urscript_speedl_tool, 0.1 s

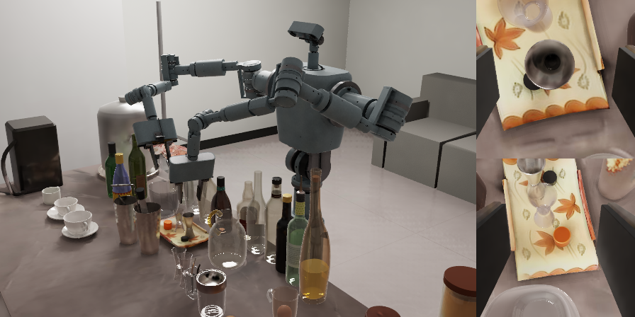R -282 707 1870, 26 79 -56, -90 0 -43, 47. L -175 786 1745, -11 96 25, 93 1 37, 61. Camera 958, 0 34 94, 100 0 0

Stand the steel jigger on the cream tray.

speedl(in_tool([0.000, 0.000, 0.000, 0.00, 0.00, 0.00]), a=5) # right
rq_move(121) # right
speedl(in_tool([0.022, 0.005, -0.094, 0.00, 0.00, 0.00]), a=5) # left
rq_move(76) # left
